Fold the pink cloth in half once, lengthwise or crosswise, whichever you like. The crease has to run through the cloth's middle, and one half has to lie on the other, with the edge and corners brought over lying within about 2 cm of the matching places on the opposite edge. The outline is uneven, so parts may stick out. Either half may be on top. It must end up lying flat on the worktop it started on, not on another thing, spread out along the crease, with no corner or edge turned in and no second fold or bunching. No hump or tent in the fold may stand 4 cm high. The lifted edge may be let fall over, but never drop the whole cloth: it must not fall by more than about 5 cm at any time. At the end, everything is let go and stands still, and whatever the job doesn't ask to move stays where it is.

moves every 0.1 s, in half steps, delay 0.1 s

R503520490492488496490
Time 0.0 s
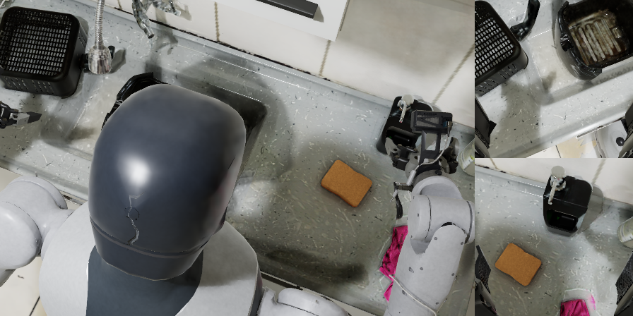C569 R591775365508556582600499490121e568791256 L389775390556559559572502430121e364778288

R504538480485474493490
R512550475480472490485e543450451
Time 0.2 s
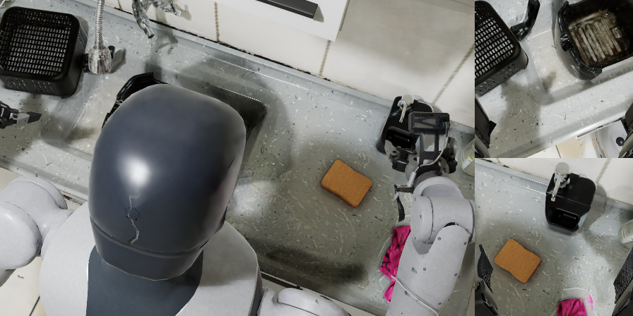C569 R590777364503559581600497498115e569790255 L389775390556559559572502430121e364778288

R512550475480472490490e549438447
R515554469477470489485
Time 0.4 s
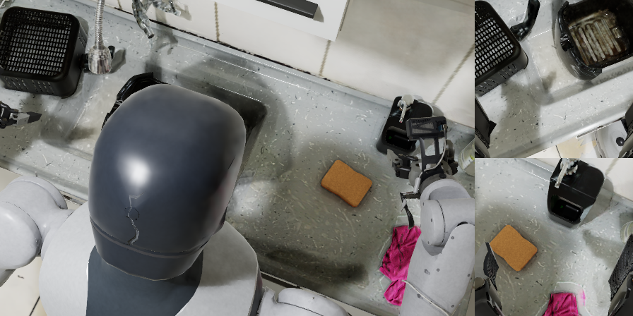C569 R591781362497563577599494509106e573785251 L389775390556559559572502430121e364778288

R514552472479472488490
R512550475480472490485e539436472
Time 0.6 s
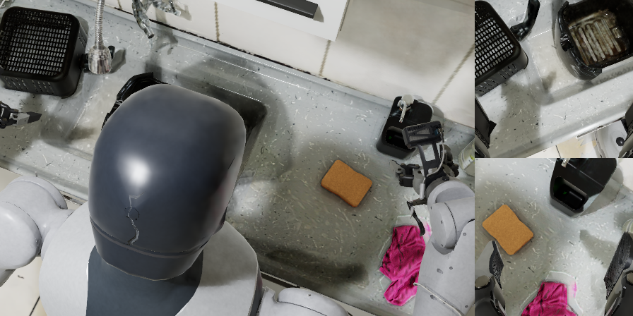C569 R592787359491569572597491521097e577780248 L389775390556559559572502430121e364778288

R508550474480470490490e545424472
R514552468476472487485
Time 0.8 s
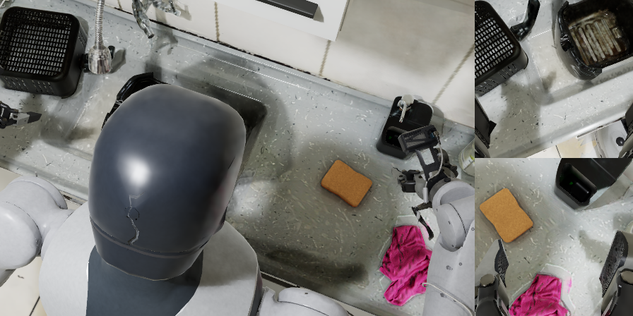C569 R592791357485573566594490532088e580775245 L389775390556559559572502430121e364778288

R511552471477472489489
R511548475480470490485e534436501
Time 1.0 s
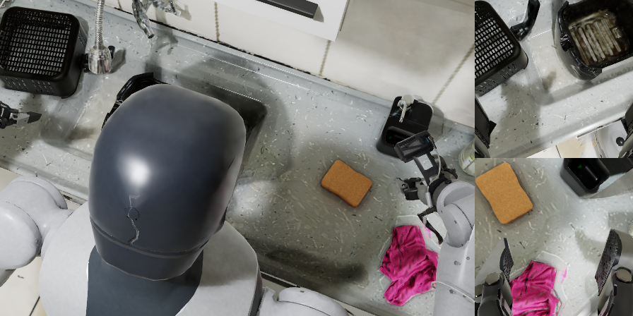C569 R593797354482579558590489543079e584768244 L389775390556559559572502430121e364778288

R511546475480470490489e533432503
R516546471479472488485
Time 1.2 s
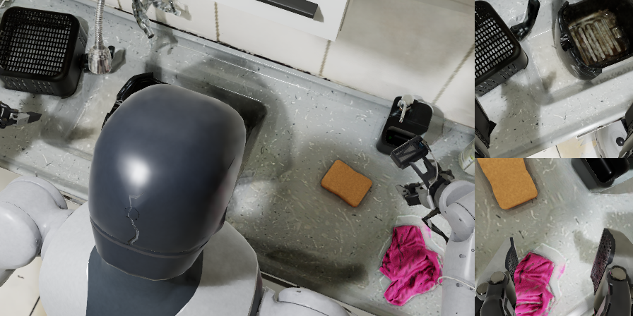C569 R593802352478583551584489554070e587763245 L389775390556559559572502430121e364778288

R514544474482472489490
R513544476482470489485e515480525
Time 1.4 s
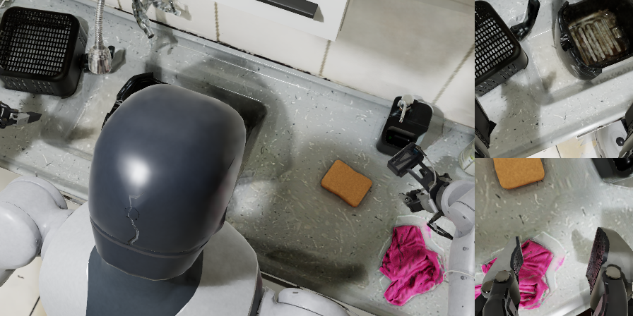C569 R594807348476588542577491563061e589759246 L389775390556559559572502430121e364778288

R512544479482470489489e527432524
R511522488489484493494
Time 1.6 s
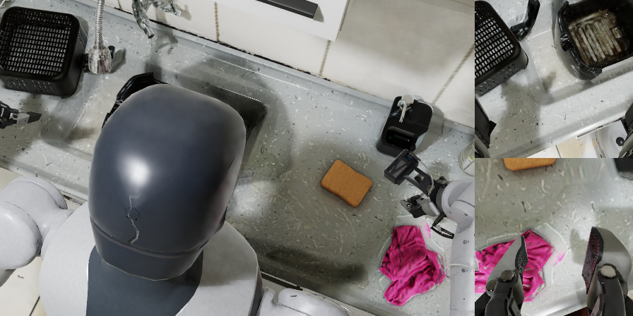C569 R594812346474591534569493572052e591756248 L389775390556559559572502430121e364778288

R520520478489484491490e518432511
R514524480489486487491
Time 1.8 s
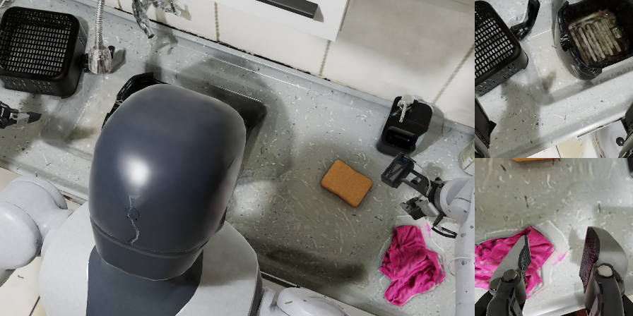C569 R594815345475592529565494576047e593750250 L389775390556559559572502430121e364778288

R514516485489486493494
R509510490492488496500e512438523
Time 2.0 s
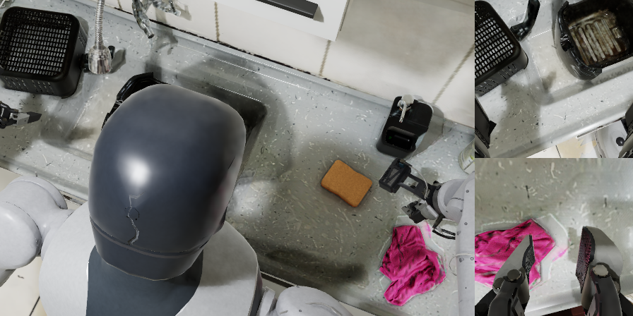C569 R595818343477594524561495579040e594746251 L389775390556559559572502430121e364778288

R515498499496490499500e511432526
R516496499497492499500e508432525
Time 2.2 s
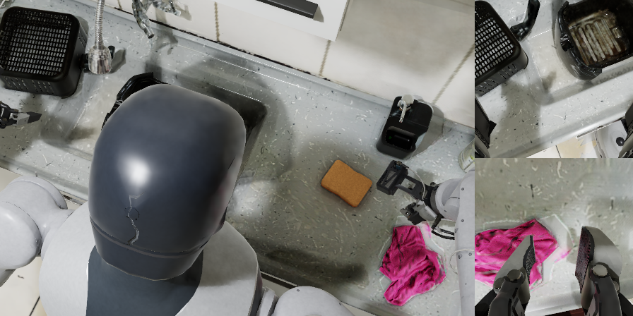C569 R594819342476595522559497581039e595742253 L389775390556559559572502430121e364778288

R519500493495490498490e507426532
R522504490494488494490e505430534
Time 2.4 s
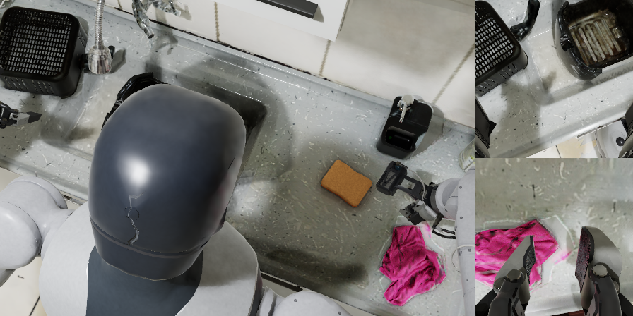C569 R594820342475595520557498582037e595739255 L389775390556559559572502430121e364778288

R525504487493488492494e503438533
R524502490493490492500e501450527
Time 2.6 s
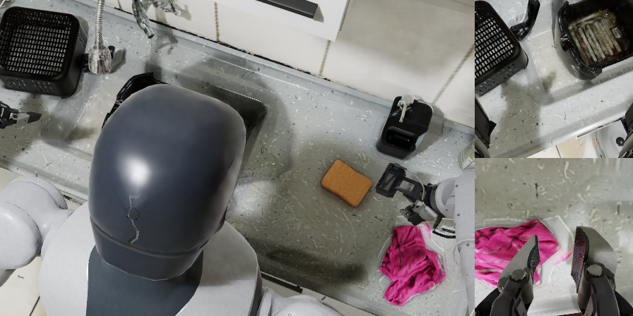C569 R594821341474595517554499584030e596734258 L389775390556559559572502430121e364778288

R518502496496492493500
R506504498497492497500
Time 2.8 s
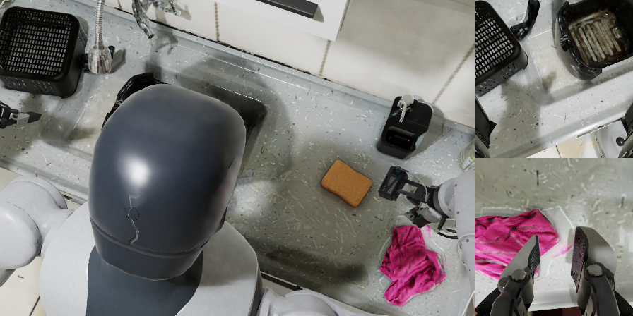C569 R596822340476596514551500586030e596729260 L389775390556559559572502430121e364778288

R504508494495494498500
R505508496497494497500
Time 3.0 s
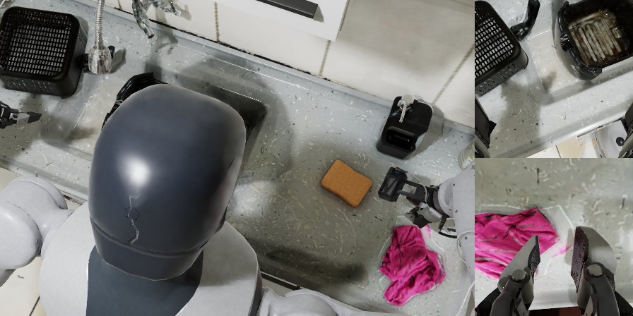C569 R597822340477596513549500587030e596728262 L389775390556559559572502430121e364778288

R502504499
hold
